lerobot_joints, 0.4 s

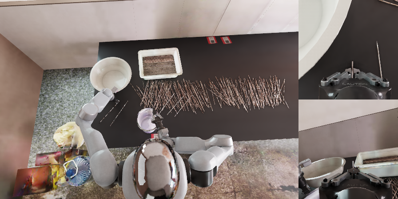R joints -33 48 -62 115 36 24 65, 417 -23 274, 96 25 -15, 22 -96 -19, 1. L joints -13 -62 100 -42 -83 28 24, 585 304 10, 15 -12 -98, -64 -77 0, 5. Camera 52 12 1389, 37 -1 -93, -4 -100 -1
{"right_j1.pos": -33.2, "right_j2.pos": 47.8, "right_j3.pos": -62.4, "right_j4.pos": 115.0, "right_j5.pos": 36.2, "right_j6.pos": 24.2, "right_j7.pos": 65.4, "right_grip.pos": 1, "left_j1.pos": -13.1, "left_j2.pos": -61.8, "left_j3.pos": 99.6, "left_j4.pos": -42.1, "left_j5.pos": -83.3, "left_j6.pos": 27.6, "left_j7.pos": 23.8, "left_grip.pos": 5}

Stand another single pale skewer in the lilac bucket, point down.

{"right_j1.pos": -33.2, "right_j2.pos": 47.8, "right_j3.pos": -62.4, "right_j4.pos": 115.0, "right_j5.pos": 36.2, "right_j6.pos": 24.2, "right_j7.pos": 65.4, "right_grip.pos": 0, "left_j1.pos": -14.2, "left_j2.pos": -61.0, "left_j3.pos": 99.8, "left_j4.pos": -43.9, "left_j5.pos": -83.3, "left_j6.pos": 28.5, "left_j7.pos": 23.6, "left_grip.pos": 0}
